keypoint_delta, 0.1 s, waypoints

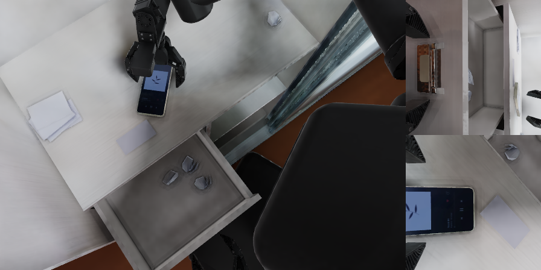R -131 764 323, -5 94 -33, -99 0 14, 107. L 7 876 -108, -56 33 76, 80 0 59, 90. Camera 949, 0 97 23, 100 0 0

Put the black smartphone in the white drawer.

R501504498507499500497500501 L500500501501498502495498496
